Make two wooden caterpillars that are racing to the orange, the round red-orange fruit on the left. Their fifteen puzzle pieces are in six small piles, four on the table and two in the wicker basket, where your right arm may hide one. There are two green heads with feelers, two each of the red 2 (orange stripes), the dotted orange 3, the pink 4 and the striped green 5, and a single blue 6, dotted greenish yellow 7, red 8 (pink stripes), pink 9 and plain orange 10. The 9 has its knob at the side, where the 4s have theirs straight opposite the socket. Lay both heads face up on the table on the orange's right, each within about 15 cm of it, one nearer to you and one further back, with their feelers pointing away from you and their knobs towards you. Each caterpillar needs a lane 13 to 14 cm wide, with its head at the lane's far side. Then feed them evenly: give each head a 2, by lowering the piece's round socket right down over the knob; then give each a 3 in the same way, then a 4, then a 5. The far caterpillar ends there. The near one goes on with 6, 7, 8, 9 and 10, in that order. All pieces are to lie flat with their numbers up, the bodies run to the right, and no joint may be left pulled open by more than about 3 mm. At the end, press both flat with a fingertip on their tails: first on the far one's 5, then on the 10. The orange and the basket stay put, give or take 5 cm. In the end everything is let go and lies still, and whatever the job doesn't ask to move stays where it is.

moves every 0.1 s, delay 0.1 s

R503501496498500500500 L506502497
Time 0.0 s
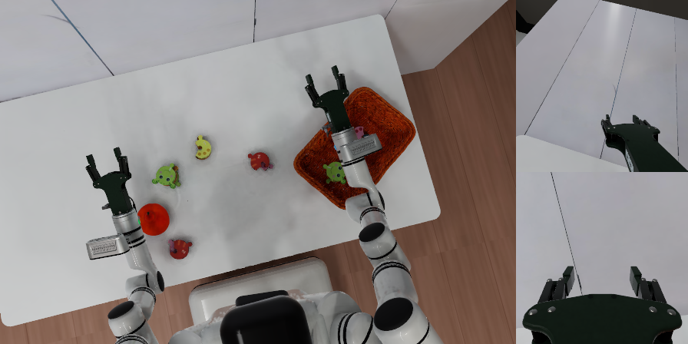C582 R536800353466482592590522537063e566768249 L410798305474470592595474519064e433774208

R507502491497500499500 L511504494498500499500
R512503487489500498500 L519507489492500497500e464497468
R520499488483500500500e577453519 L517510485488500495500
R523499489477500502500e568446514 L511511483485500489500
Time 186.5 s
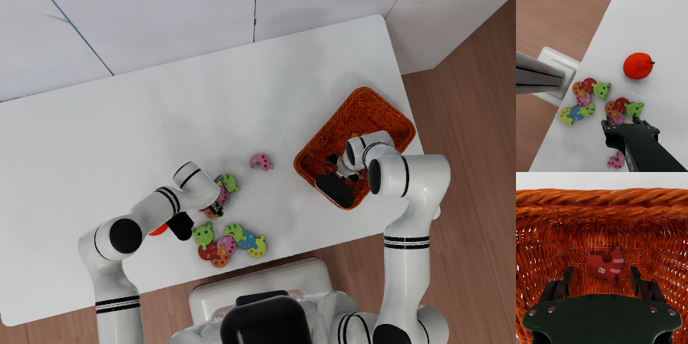C582 R552840298500600500425500566062e557707279 L466836282500600499432501574063e438719254

L487505515501495500500
L495505505
L499502500
L501500499
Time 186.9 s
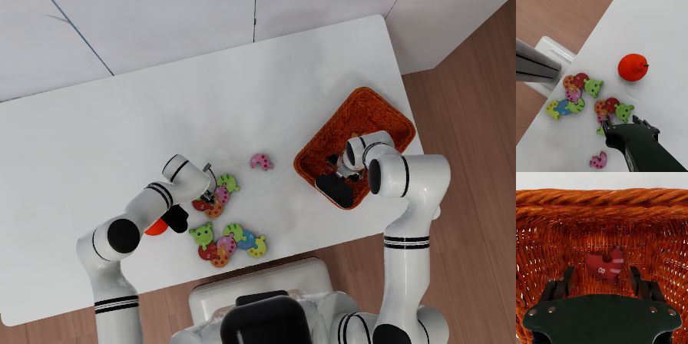C582 R552840298500600500425500566062e557707279 L463837286500600500429500570063e437721253

hold
hold
hold
Re515502500
Re530506500
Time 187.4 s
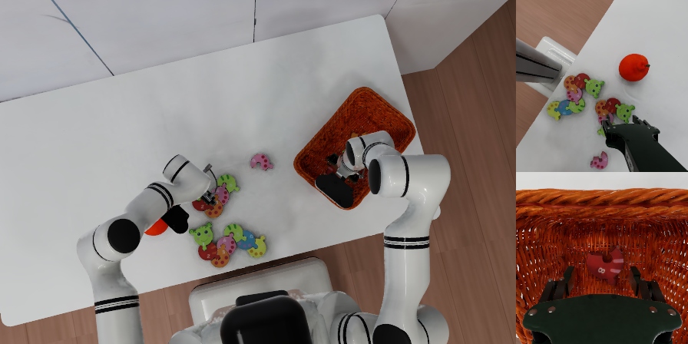C582 R551840298499600500425500567062e560708279 L463837285500600500429500570063e437721253

R506500501e536509498
R503500501e536513496
R503500500e538517494
R506500500500505500500e540521492
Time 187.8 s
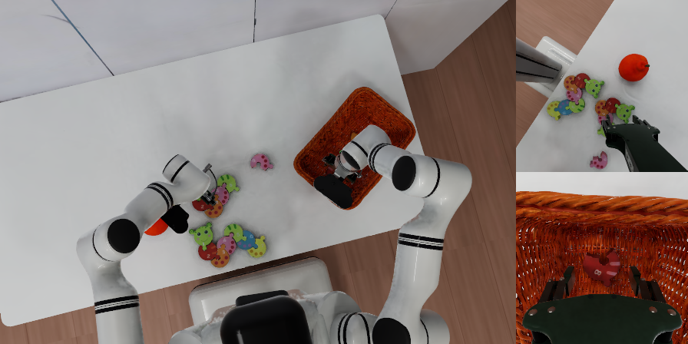C582 R551840298500600500421500561062e570711278 L463837286500600500429500570063e437721253

R506499501500507500500e540525489
R502497505501507501500e540529487
R503497508502505500500
R505496511503505500500
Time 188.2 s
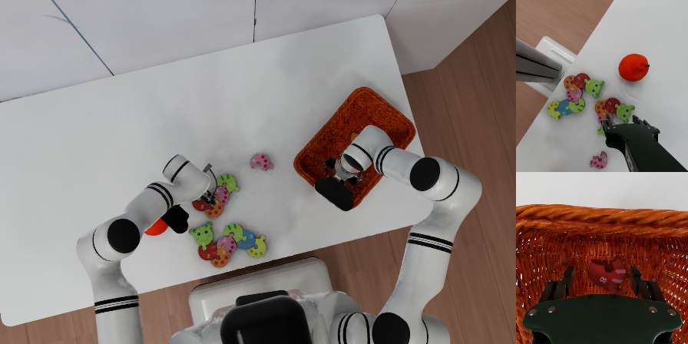C582 R551841295500600497422502562062e576715277 L463837286500600500429500570063e437721253

R504495512503505500500e527519490
R502495512503505500500e526520490
R506496511503506499500
R508496513503506499500
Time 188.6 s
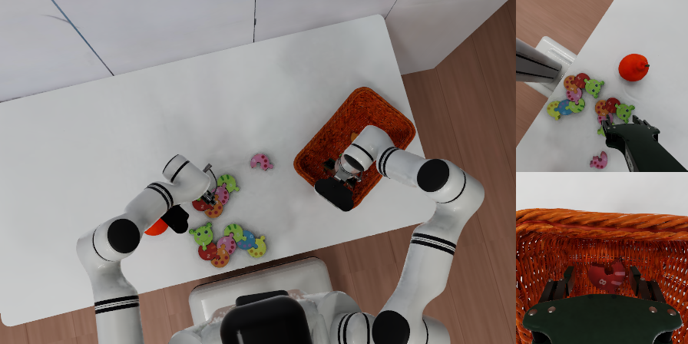C582 R551841294499600497422502562062e579718276 L463837286500600500429500570063e437721253

R505495515504505499500e516510494
R504496513504504499500e513509495
R503497511503502499500
R501497509
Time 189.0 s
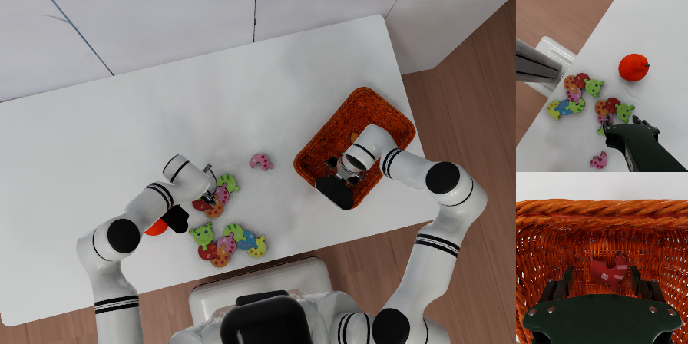C582 R552841296500600498424501565062e582720275 L463837286500600500429500570063e437721253

R499497508
R500499503
hold
hold
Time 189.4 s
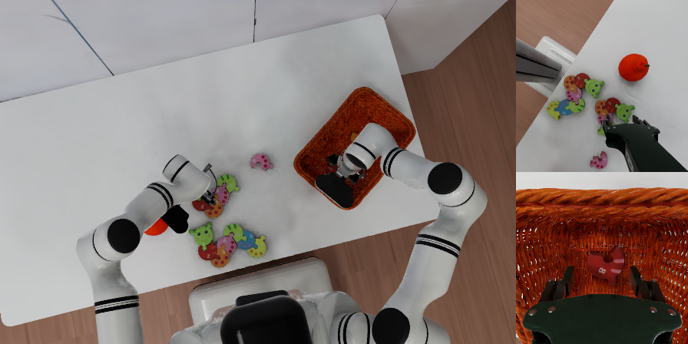C582 R553840298500600500425501566062e582720274 L463837286500600500429500570063e437721253

hold
hold
hold
R500506499
R500511498
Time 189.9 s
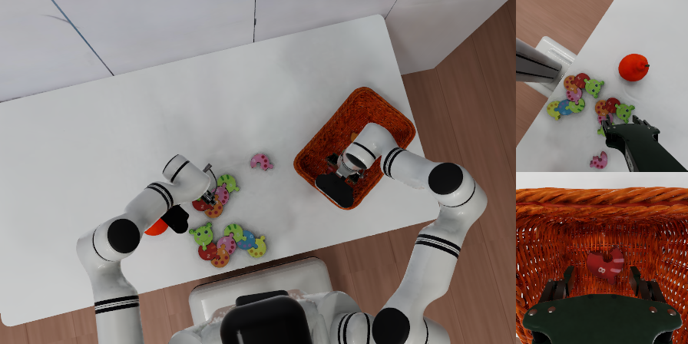C582 R552841298500600500425500566062e582721274 L463837286500600500429500570063e437721253

R500514498
R500514499
R500512500
R500510501
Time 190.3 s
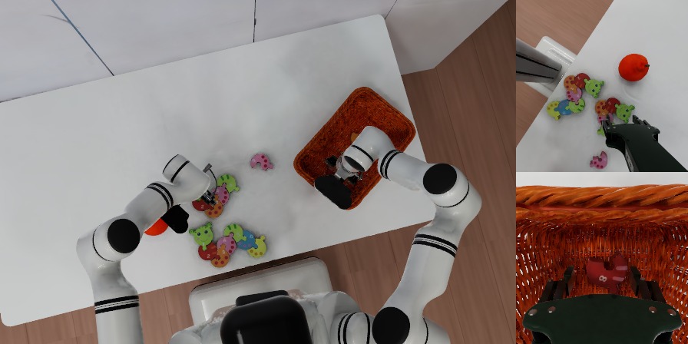C582 R552846298500600500425501566062e581725274 L463837286500600500429500570063e437721253

R500508502
R499507502
R499504501500500501494
R499502500500500501494
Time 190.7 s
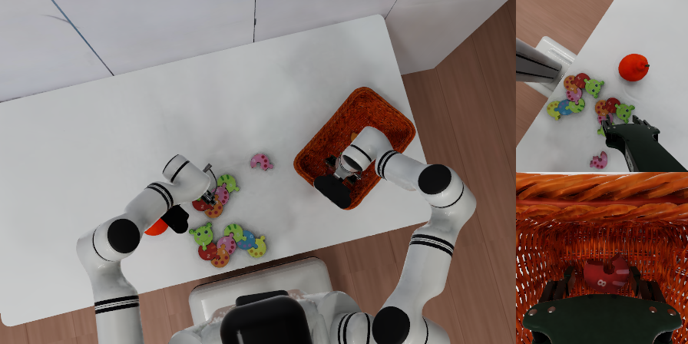C582 R552849298500600499424500566060e580727274 L463837286500600500429500570063e437721253

R500500501500500500477
R500500502501500500480
R499500501501500500489
R499500501500499500489
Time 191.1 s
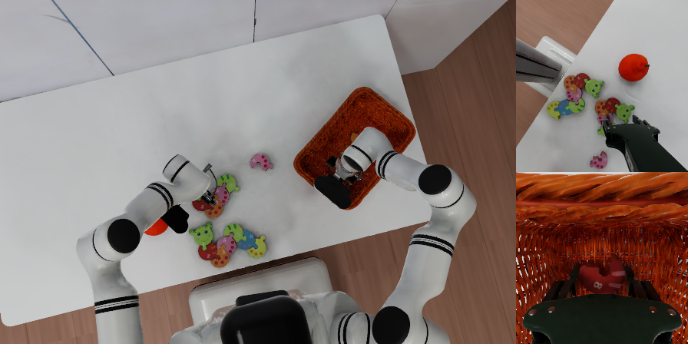C582 R553849298500600500425500566049e581727274 L463837286500600500429500570063e437721253

R499500501500500500489
hold
hold
hold
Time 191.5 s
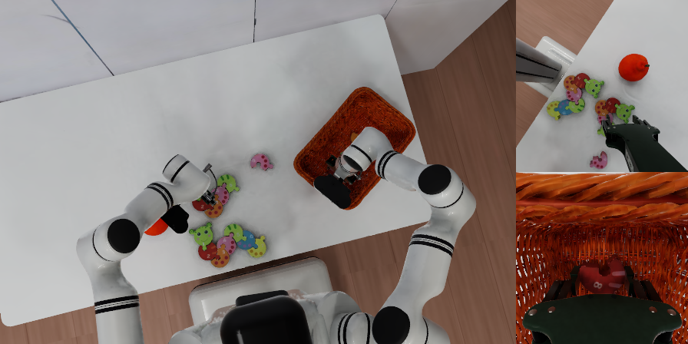C582 R552849298500600500425500566049e581727274 L463837286500600500429500570063e437721253

R500493500
R500486500
R500469501
R499456500
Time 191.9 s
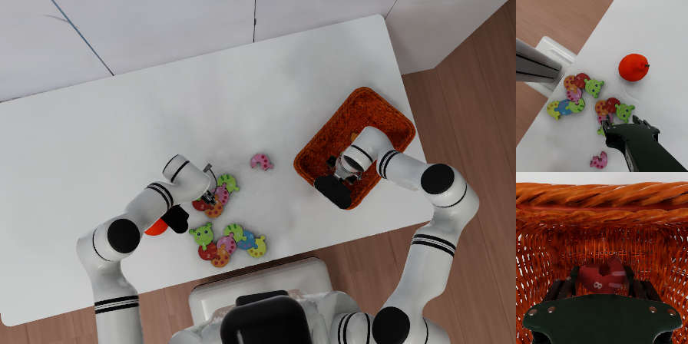C582 R552843297500600499425501566049e581722274 L463837286500600500429500570063e437721253

R490449499
R484449496
R468466490501501500490
R460483485
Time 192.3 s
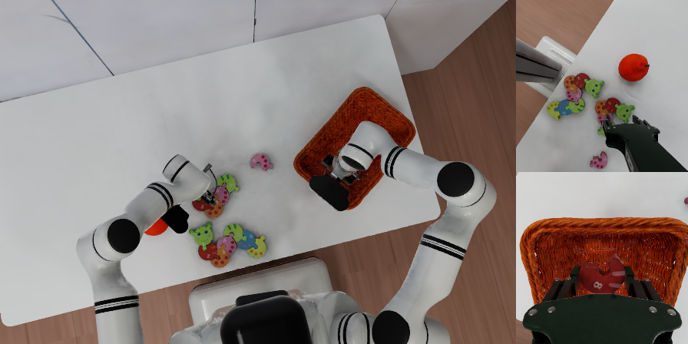C582 R544825295500600500427500568049e580710275 L463837286500600500429500570063e437721253

R449494477500499500490
R444498474
R441500473500499500490
R442500473
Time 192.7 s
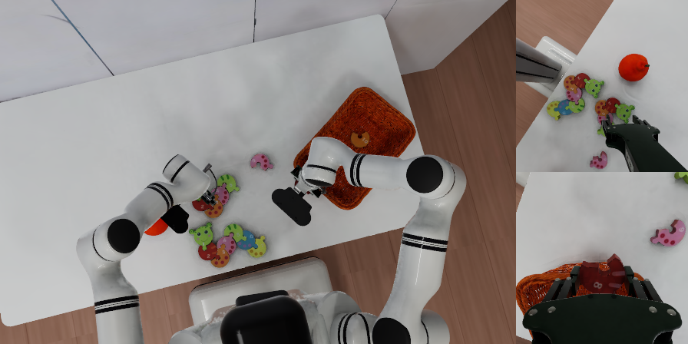C582 R522824285500600500428500570049e565709278 L463837286500600500429500570063e437721253

R450507477500499500490
R458515481
R472535486500500499490
R482551489
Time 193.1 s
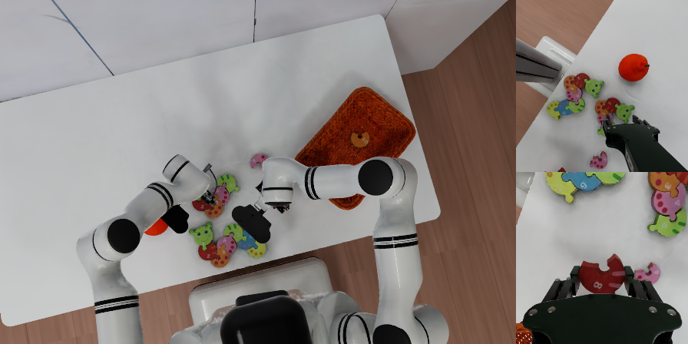C582 R504830279500600501429499570049e549716278 L463837286500600500429500570063e437721253

R492550490
R496542492
R499530495
R500521496
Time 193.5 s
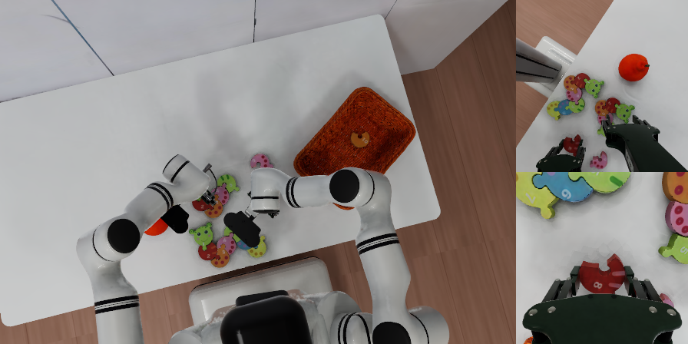C582 R502848277500600501428499570049e542728276 L463837286500600500429500570063e437721253

R501512498
R502508499
R501504500499501500515
R501502500499501500515
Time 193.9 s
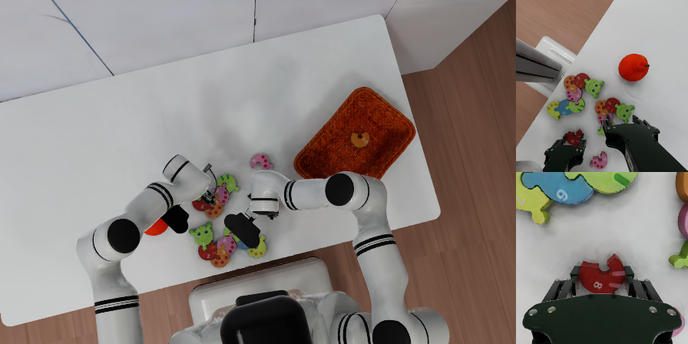C582 R502851277500600500428500570051e542732275 L463837286500600500429500570063e437721253

R501500499500501500511
hold
hold
hold
